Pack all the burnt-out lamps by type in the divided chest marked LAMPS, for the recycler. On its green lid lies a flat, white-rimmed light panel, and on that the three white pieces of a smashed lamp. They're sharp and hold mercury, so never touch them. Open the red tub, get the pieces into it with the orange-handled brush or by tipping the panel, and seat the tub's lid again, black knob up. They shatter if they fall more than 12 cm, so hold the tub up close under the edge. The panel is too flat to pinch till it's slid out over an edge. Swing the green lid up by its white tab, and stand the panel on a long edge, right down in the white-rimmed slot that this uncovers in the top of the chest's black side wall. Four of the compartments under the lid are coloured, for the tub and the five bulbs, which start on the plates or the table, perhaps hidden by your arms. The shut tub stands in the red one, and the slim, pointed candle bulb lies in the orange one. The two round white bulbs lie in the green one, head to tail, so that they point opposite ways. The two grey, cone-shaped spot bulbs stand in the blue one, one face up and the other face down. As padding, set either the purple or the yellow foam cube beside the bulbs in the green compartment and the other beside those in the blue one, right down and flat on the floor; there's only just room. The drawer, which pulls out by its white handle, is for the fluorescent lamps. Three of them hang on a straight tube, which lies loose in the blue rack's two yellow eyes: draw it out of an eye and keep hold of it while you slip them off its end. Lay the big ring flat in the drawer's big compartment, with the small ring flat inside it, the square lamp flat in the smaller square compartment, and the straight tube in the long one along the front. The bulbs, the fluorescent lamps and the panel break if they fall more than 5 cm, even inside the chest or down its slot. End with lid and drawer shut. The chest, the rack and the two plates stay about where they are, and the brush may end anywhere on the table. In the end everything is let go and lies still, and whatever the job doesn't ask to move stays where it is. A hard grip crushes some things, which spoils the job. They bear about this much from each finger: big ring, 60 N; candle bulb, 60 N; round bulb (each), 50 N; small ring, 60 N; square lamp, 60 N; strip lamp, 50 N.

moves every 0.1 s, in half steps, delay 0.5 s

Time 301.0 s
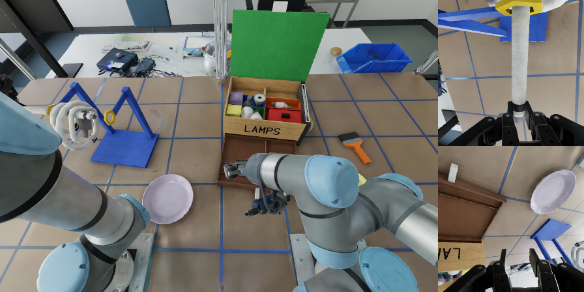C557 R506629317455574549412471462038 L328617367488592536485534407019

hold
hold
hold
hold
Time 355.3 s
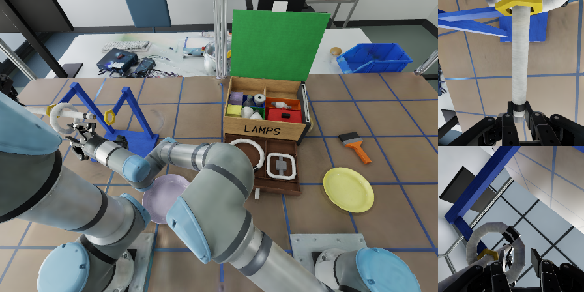C557 R365631354412497548463568437042 L328617367488592536485534407019

R498502498500500500460
hold
R498502498500500500471
R500500498500500500481
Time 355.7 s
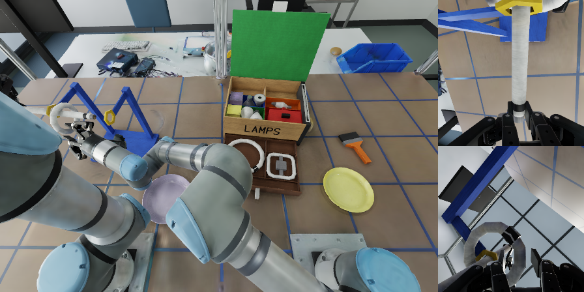C557 R363631355412497548463568437042 L328617367488592536485534407019

R500500500500500500481
R500500500500500500481
hold
hold
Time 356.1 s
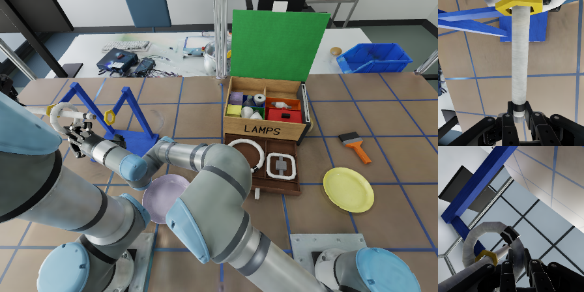C557 R363631354412497548463568437019 L328617367488592536485534407019

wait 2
R500492500
R500486500
R500486500 L488500502
R500486500 L476500504
R500486500 L464500507
R500490500 L456500507
R500492500 L452500507
R500496500 L450500507
L454500507
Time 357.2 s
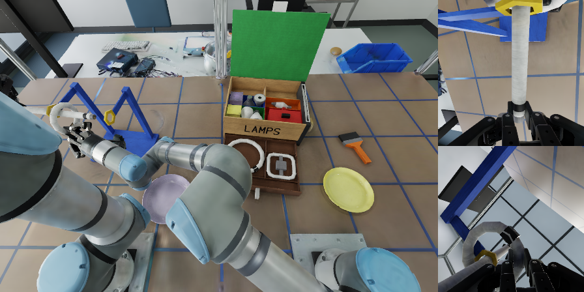C557 R363631354412497548463568436018 L328617367488592536485534407019

L452500507
L452500507
L452500509
L450500509
